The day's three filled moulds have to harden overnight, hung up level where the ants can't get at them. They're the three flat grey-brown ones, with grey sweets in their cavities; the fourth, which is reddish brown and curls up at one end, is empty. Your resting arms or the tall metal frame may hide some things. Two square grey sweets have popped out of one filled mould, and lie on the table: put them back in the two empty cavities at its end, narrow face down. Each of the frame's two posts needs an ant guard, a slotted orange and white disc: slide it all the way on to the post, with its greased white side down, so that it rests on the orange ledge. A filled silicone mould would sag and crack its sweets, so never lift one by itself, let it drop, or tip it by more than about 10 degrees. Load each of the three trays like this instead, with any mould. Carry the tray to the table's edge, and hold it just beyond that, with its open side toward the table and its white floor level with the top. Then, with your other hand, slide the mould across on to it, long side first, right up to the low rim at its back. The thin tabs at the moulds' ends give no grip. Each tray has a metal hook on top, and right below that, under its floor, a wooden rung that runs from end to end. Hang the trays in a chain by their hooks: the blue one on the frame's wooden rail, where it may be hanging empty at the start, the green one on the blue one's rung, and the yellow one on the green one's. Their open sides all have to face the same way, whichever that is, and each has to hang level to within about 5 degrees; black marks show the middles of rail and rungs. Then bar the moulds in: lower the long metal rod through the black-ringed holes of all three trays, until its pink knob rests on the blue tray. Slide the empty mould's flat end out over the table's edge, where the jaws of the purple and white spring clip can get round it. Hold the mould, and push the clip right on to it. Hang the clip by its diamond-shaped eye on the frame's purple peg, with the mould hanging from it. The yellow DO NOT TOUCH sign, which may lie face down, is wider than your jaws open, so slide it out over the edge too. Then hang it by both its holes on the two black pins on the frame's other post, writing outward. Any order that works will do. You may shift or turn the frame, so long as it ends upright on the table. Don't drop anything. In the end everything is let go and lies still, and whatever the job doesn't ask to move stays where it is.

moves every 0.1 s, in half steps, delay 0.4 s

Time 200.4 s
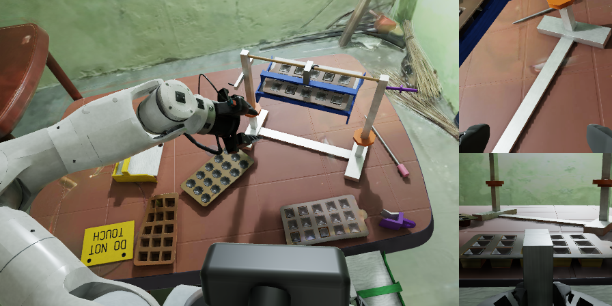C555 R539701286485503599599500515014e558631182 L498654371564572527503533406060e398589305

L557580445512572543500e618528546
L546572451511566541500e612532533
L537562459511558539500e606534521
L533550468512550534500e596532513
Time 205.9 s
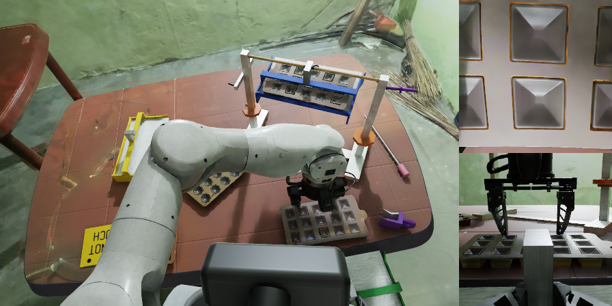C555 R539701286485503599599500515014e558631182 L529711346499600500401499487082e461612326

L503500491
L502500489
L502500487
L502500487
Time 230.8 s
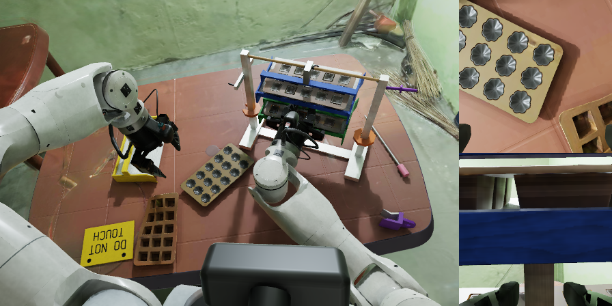C555 R528663398542500591591501458029e550670278 L437669361522597491464500407082e399574298

R492504481
R493504485
R494504487
R494506487
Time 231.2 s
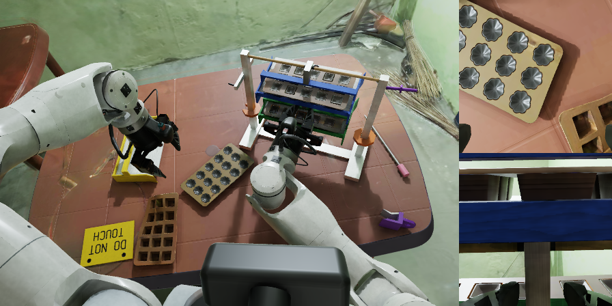C555 R526663394542500591591501458029e550671276 L437669361522597491464500407082e399574298

R494504487
R496504489
R496504489
R496506489e491506483
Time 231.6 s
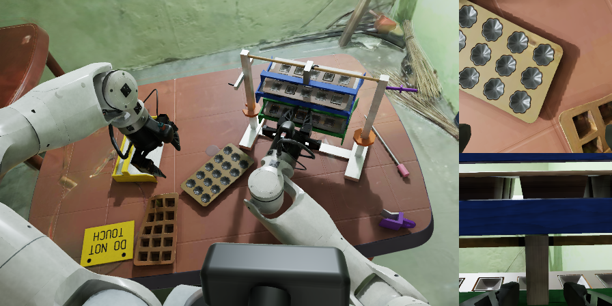C555 R525663391542500591591501458029e549671275 L437669361522597491464500407082e399574298

R496506491e491506483
R499506492
R499504492
R497504492
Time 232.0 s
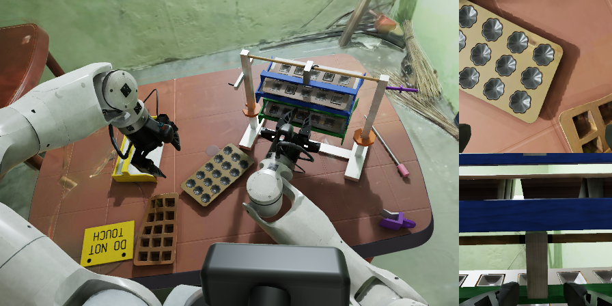C555 R524663389542500591591501458029e549672274 L437669361522597491464500407082e399574298

R496504491
R494504491
R494504491
R496504491
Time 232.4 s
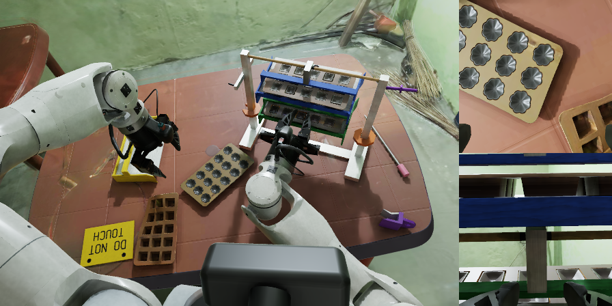C555 R523663388542500591591501458029e548673272 L437669361522597491464500407082e399574298

R494504491
R496504491e489506484
R497504492e489506486
R499506496
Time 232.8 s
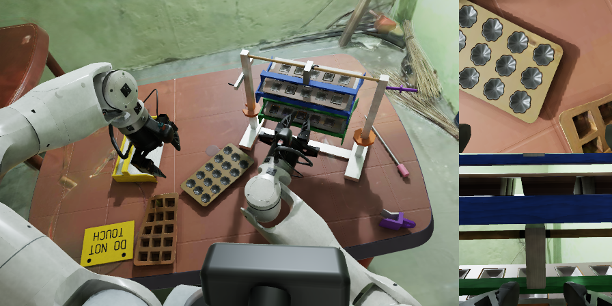C555 R523663387542500591591501458029e548673271 L437669361522597491464500407082e399574298

R502504500
hold
R502504500
R500504498
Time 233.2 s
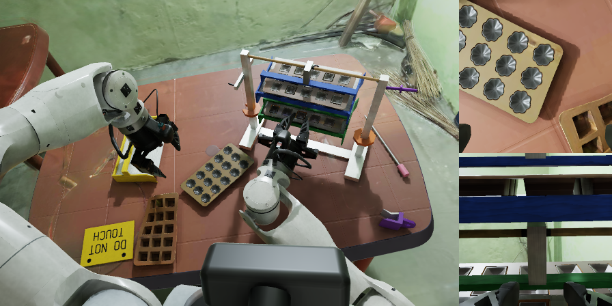C555 R522663385541500591591501459029e547674269 L437669361522597491464500407082e399574298

R500504498
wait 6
L496500503502502500500e500500498
L486504515507502503500e500500500
L472508534514504508500e500502500
L460510550521506513500e500502502
L450512562527510515500e500500502
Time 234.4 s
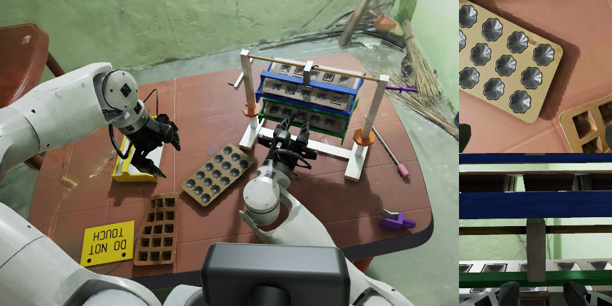C555 R522663385542501591591501458029e547674269 L437669361522597491463500407082e399574298

L442510570531514517500e502500502
L437504577532518519500e503500504
L435496581534522520500e503500506
L435492581535526522500e505500505
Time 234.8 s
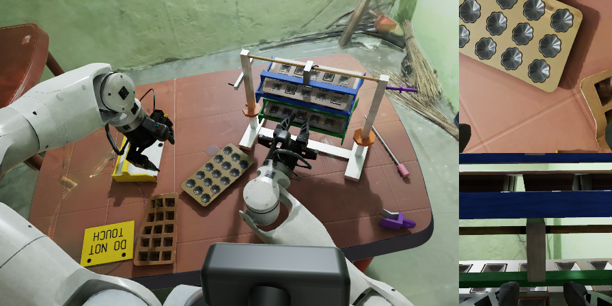C555 R522663385542501591591501458029e547674269 L431671370515599503459508409082e399574298

L439488576533530523500e503500506
L448484570531534523500e503502506
L454484561527536524500e503502506
L463486552520540523500e505502507
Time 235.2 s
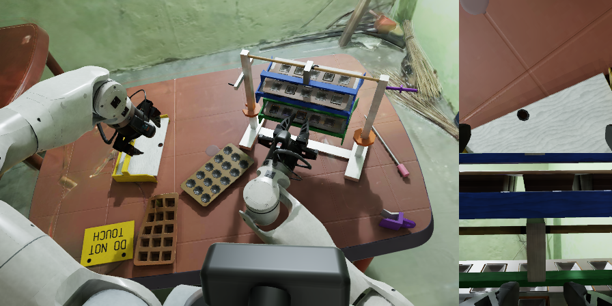C555 R522663385542501591591501458029e547674269 L417671386503597526444523420082e399574299

L466490539516542521500e505502507
L470494528512542520500e505500505
L476500514506540519500e505502505
L480504502499538518500e503502506
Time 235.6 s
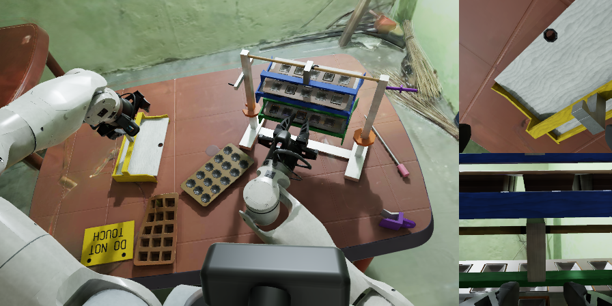C555 R522663385542501591591501458029e547674269 L407668400497589546422527444082e400574300

L480508491495536517500e503502504
L479512486493534516500e505500505
L480514481490530514500e505500505
L480514477490524512500e503500504
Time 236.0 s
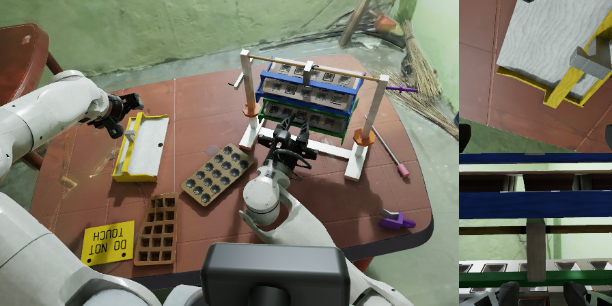C555 R522663385542501591591501458029e547674269 L401667405500585553405517473082e401575301

L482512479490520510500e502500502
L484512481490516510500e502500502
L487508486493510507500e502500502
L492504489496506503500e502498500
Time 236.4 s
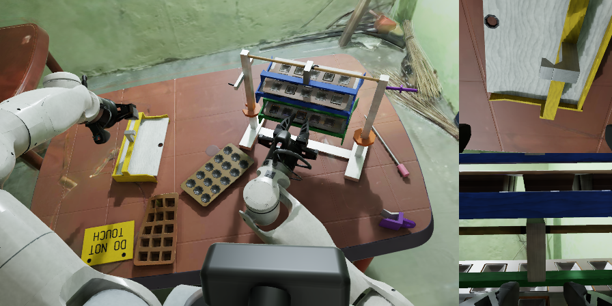C555 R522663385542501591591501458029e547674269 L398669402503587548400507493082e401575301

L497502494e502498500
hold
L502496502
L502498502
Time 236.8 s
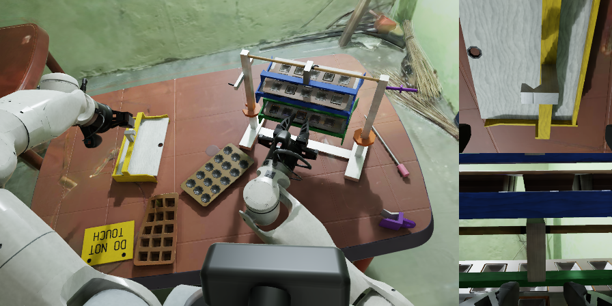C555 R522663385542501591591501458029e547674269 L394672398502591542400500505082e401575302

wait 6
L501510506500500500478
L502522510500500500478
L502526512500500500487
L501524514
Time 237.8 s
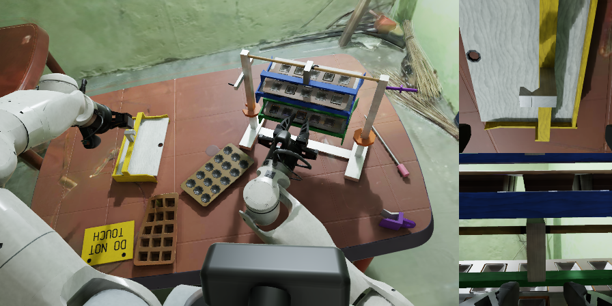C555 R522663385542501591591501458029e547674269 L394672398502591542400500506082e401575302

L500514510
L499514508
L502516510
L502520510
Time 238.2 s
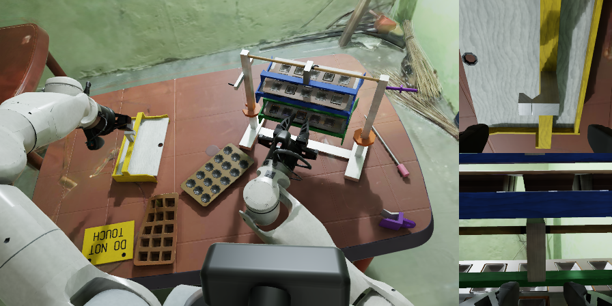C555 R522663385542501591591501458029e547674269 L394676399502591542400500506061e402578304

L500516510
L500514510
L501512508
L501512508
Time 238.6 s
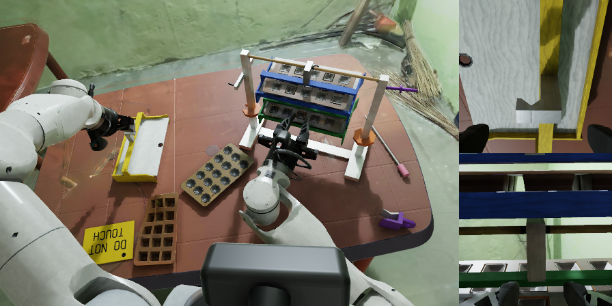C555 R522663385542501591591501458029e547674269 L394680401502591542400500506061e403580307

L501510508
L501510506
L501508506
L501508504
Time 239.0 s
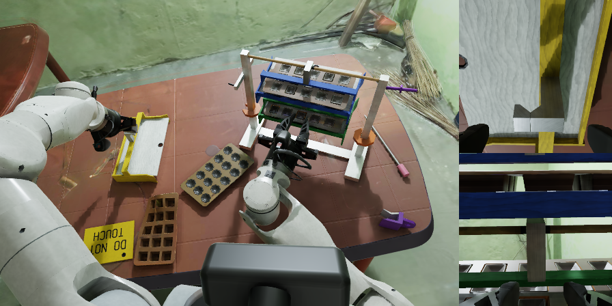C555 R522663385542501591591501458029e547674269 L394683403502591542400500506061e404583309

L501506506
L501506506
L501506504
L501506504
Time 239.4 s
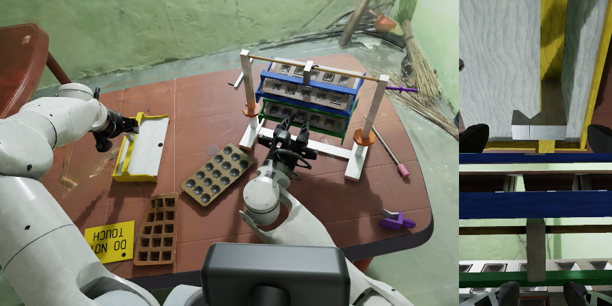C555 R522663385542501591591501458029e547674269 L395685403502591542400500506061e405585310

L501506504
L501504506
L501504504
L501506504
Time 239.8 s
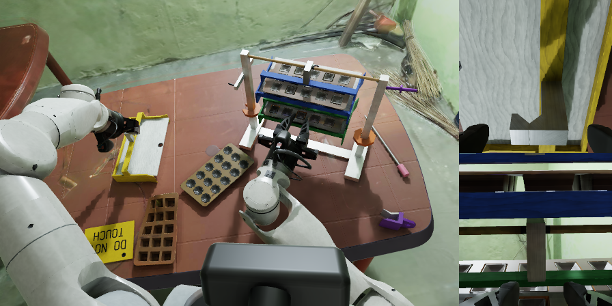C555 R522663385542501591591501458029e547674269 L395686404502591542400500506061e406586311

L501506504
L501506506
L501504506
hold
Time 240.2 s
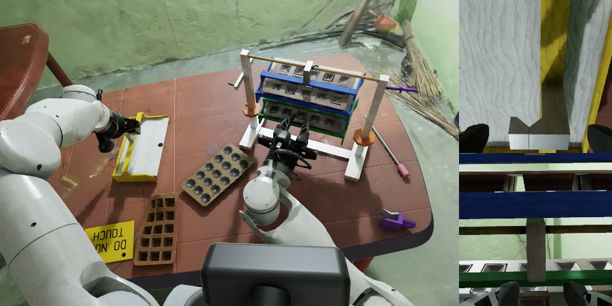C555 R522663385542501591591501458029e547674269 L395688405502591542400500506061e406587312

hold
hold
hold
hold
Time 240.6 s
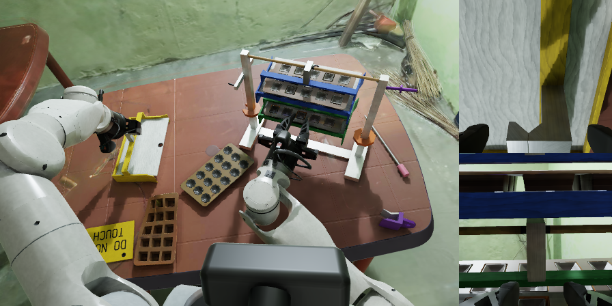C555 R522663385542501591591501458029e547674269 L395689406502591542400500506061e407589313

hold
L500500500500500500460
L500500500500500500460
L500500500500500500460
L500500500500500500468
L500500500500500500468
L500500500500500500468
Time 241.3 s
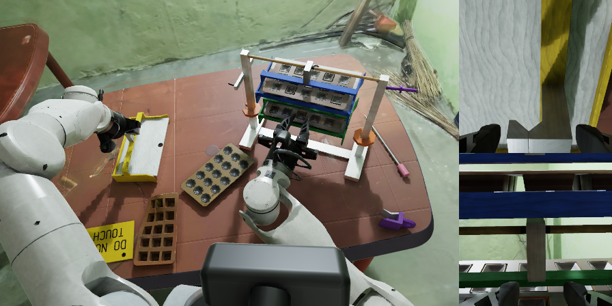C555 R522663385542501591591501458029e547674269 L395689406502591542400500506040e407589313

L500488500
L500476500
L498466502
L498468500
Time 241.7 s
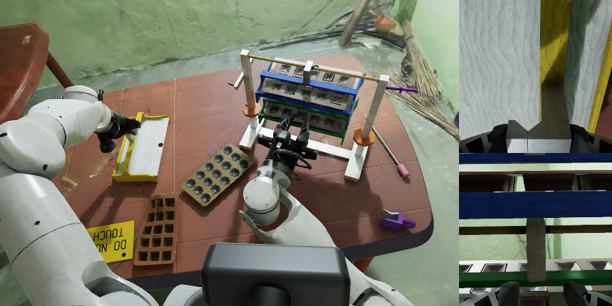C555 R522663385542501591591501458029e547674269 L395689406502591542400500506034e407588313

L498470498
L496470499
L494472499
L496484501
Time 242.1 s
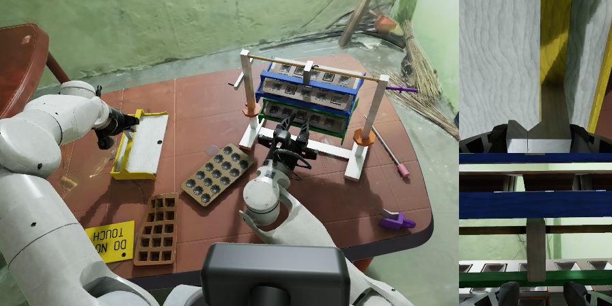C555 R522663385542501591591501458029e547674269 L395684406503591542400500506034e407586312

L498496498
hold
L496498499
L494498501
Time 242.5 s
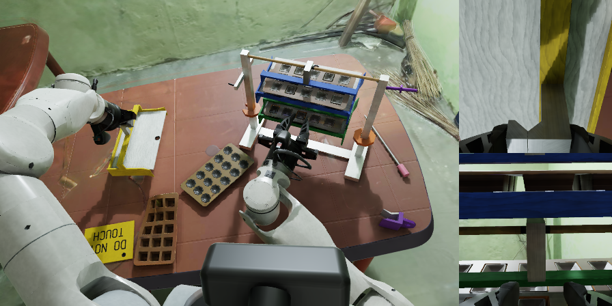C555 R522663385542501591591501458029e547674269 L395679406503591542400500506034e406583310

L494498501
L496498499
hold
hold
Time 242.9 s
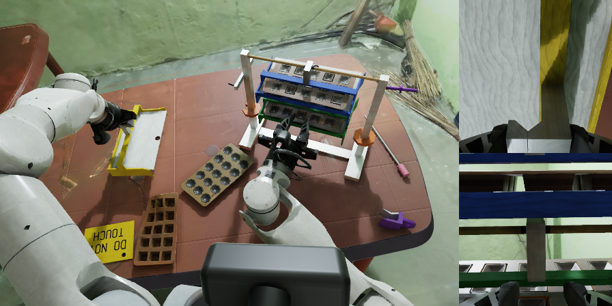C555 R522663385542501591591501458029e547674269 L395679406503591542400500506034e406583310

L496498501
L496498501
L496498501
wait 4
L501498506e502500502
L508494521506496501490e507500505
L518488541516490501490e514498508
L525482557521484502490e519496513
L525480560523478504490e525498516
L525478560525470502490e528498517
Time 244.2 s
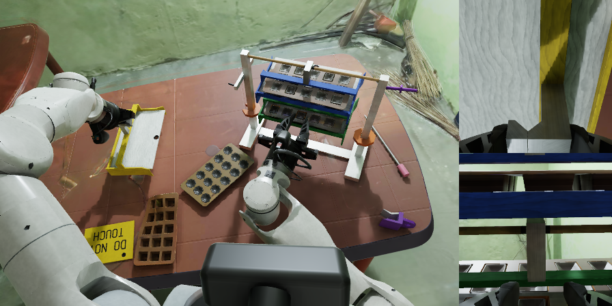C555 R522663385542501591591501458029e547674269 L394678407502590543400500505034e407583311

L523482551520464500490e532500519
L519488537516458501490e534502520
L516494519514454499490e534502518
L514506499508454499490e533502516
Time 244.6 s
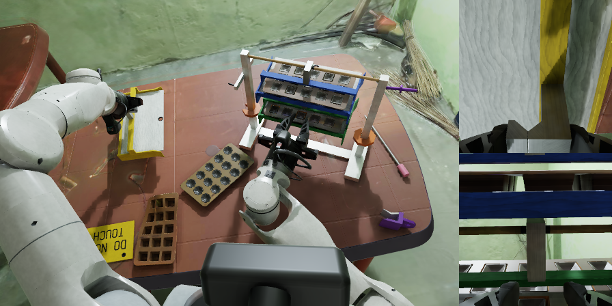C555 R522663385542501591591501458029e547674269 L398674419493582556401498490034e410583313

L513516481502454498490e531502517
L513520471499458496490e529502513
L514520465495464497490e524502510
L512518467494472499490e518502509
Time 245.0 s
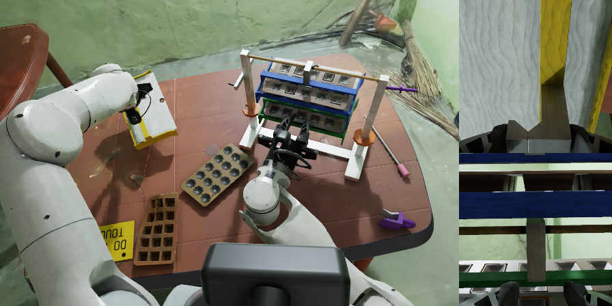C555 R522663385542501591591501458029e547674269 L400671425473575560409502458034e417583317

L513512479496484499490e511502506
L506508491e504500501
L504502497
hold
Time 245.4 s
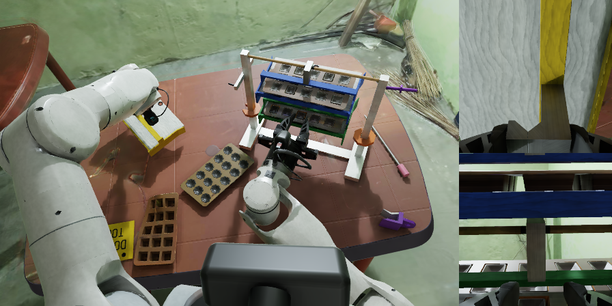C555 R522663385542501591591501458029e547674269 L402675419459577549426503433034e422583319

hold
hold
L506498499502498500490e504498501
L512492500506490497490e509496503
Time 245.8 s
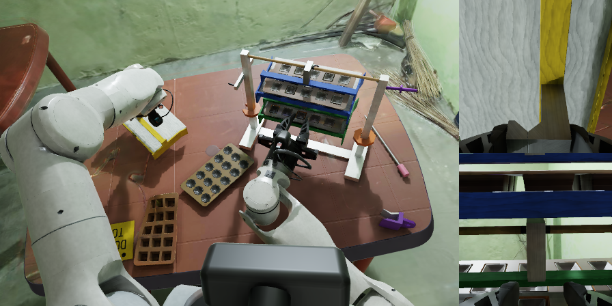C555 R522663385542501591591501458029e547674269 L403676417457578546429502430034e423584320

L522484496507478495490e517492503
L535478490511468492490e525488504
L545476478510460490490e531484504
L554480460508452486490e537480503
L563486444503446483490e541480503
L574492426499444482490e543480500
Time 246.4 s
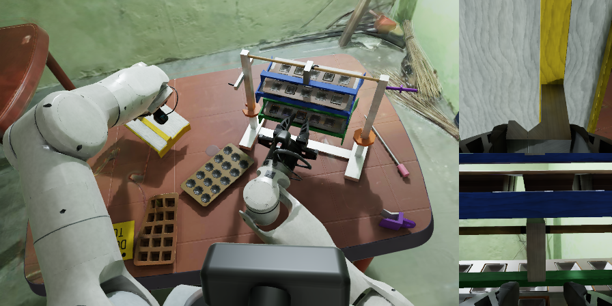C555 R522663385542501591591501458029e547674269 L405674416454577544438508422034e426583320

L583498410495442483490e542480498
L594502400489444484490e542482498
L597502397485448482490e538484497
L594500404485454482490e534484496
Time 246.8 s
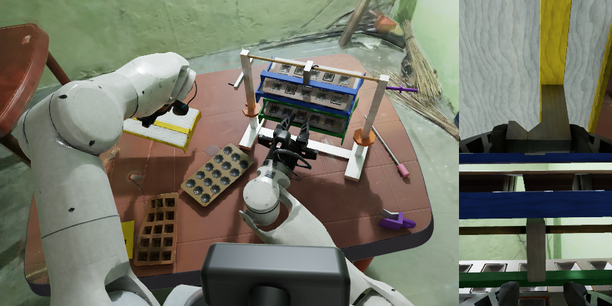C555 R522663385542501591591501458029e547674269 L417671406448581528474516405034e433579321

L583498418485462486490e528488495
L565496435488472492490e522492498
L541498460493484495490e514494497
L518498485497494496490e506498499
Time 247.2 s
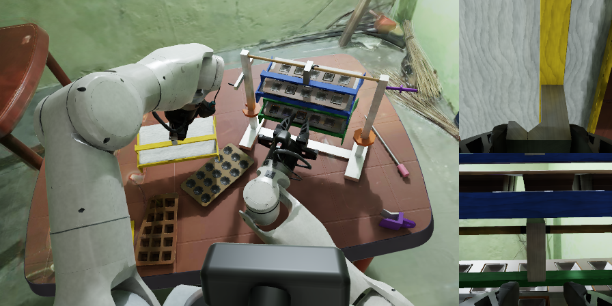C555 R522663385542501591591501458029e547674269 L436671384453589500516508402034e441575321

hold
hold
hold
hold
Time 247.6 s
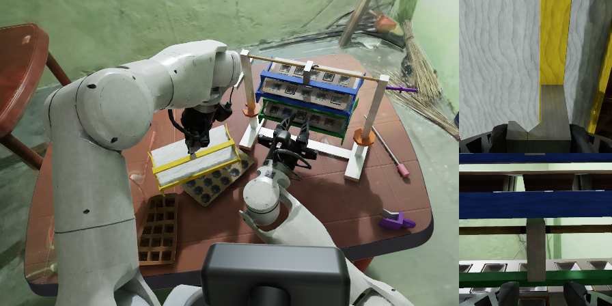C555 R522663385542501591591501458029e547674269 L447671373460591486534500406034e445574320

R471504497500490498500e501502496
R393518483500464498500e503504485
R304538450499436496500e505508473
R247552406497418496500e505510462
R238556367494414499500e505510460
R280546355494424501500e506508464
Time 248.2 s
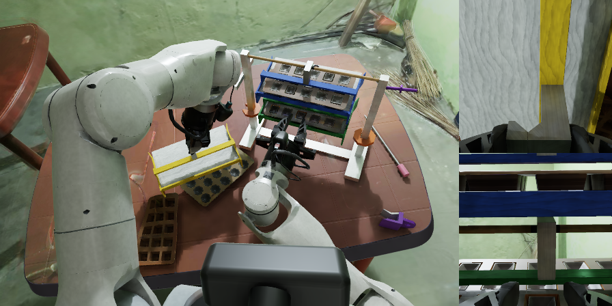C555 R517664385536500593593500464029e547674268 L448671373461591485534500406034e445573320

R362528391496450501500e506504475
R446512451498480500500e502502489
R490502490
hold
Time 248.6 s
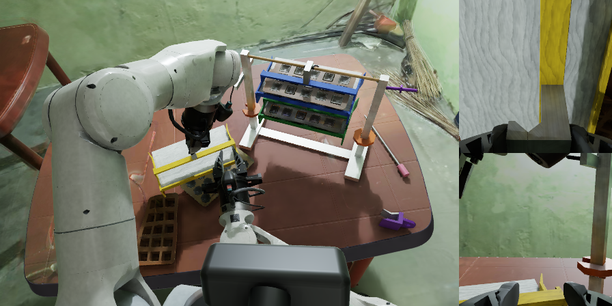C555 R468673365481502598598499519029e547675262 L448671373461591485534500406034e445573320

hold
hold
R496500509500500500514
R490500522500500500514
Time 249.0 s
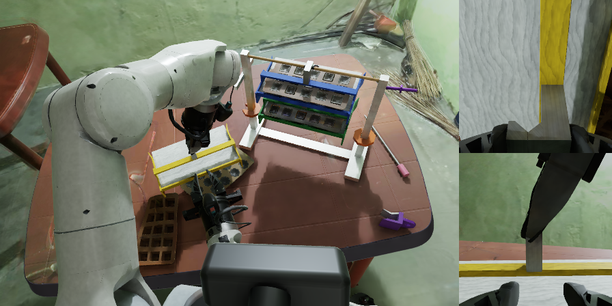C555 R456676355466504594594500534029e548676259 L448671373461591485534499406034e445573320

R489500530500500500509
R491500530
R495500519
R495500519e484500501
R494502521e480498502
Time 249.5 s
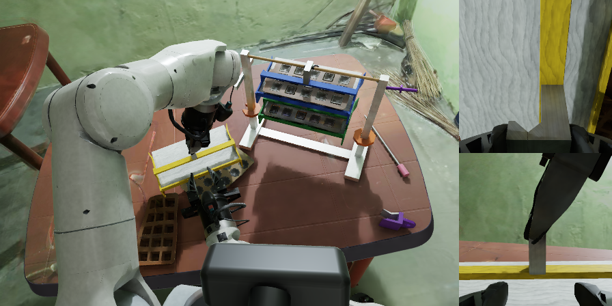C555 R455676358465504594594500535042e547676261 L448671373461591485534499406034e445573320

R494504523
R494502521
R496500521
R495500519
